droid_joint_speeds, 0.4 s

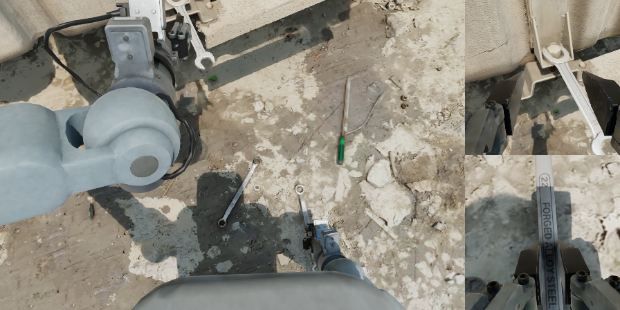R joints -90 56 6 97 37 -20 21, 288 -238 26, 56 5 -83, 10 -100 0, 14. L joints 95 48 -89 -130 -152 -5 -68, 520 110 725, 90 1 -43, 1 -100 0, 50. Camera 101 13 1185, 36 -1 -93, -4 -100 0

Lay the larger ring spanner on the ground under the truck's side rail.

[-0.05, -0.05, 0.07, 0.21, 0.06, -0.14, 0.07, 1.00, 0.00, 0.00, 0.00, 0.00, 0.00, 0.00, 0.00, 0.51]
